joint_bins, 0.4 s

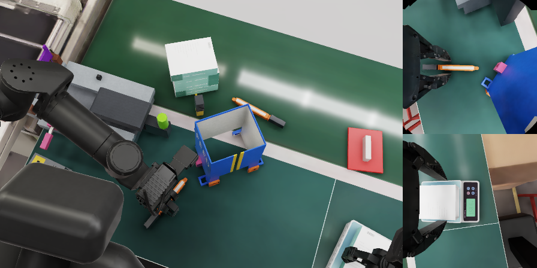R joints -61 -97 83 -90 76 -64 8, 233 -576 65, 0 0 -100, 19 98 0, 108. L joints 103 166 65 -112 152 2 72, 225 -47 15, 0 1 -100, -30 -95 -1, 41. Camera 51 -217 1200, 32 11 -94, 34 -94 0

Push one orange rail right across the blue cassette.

123 122 121 124 125 116 131 255 128 128 128 128 128 129 127 97
